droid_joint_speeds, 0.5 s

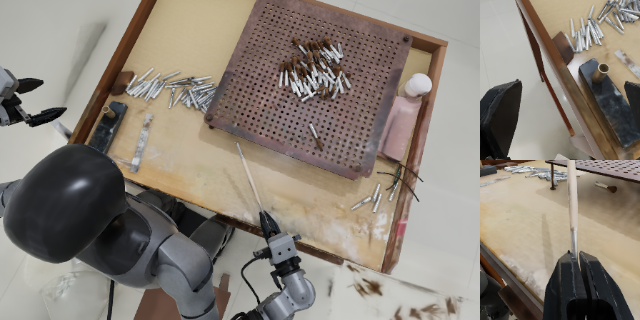R joints 37 -37 -39 -16 47 -3 77, 145 -236 43, 64 74 -22, 76 -66 1, 4. L joints 40 64 106 -36 -62 84 -57, 162 285 139, 77 -29 -57, -34 -94 1, 80. Camera 87 -193 749, 21 9 -97, 44 -90 1

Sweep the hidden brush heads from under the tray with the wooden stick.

[0.12, 0.03, 0.04, 0.09, 0.13, -0.17, -0.03, 1.00, 0.00, 0.00, 0.00, 0.00, 0.00, 0.00, 0.00, 0.00]
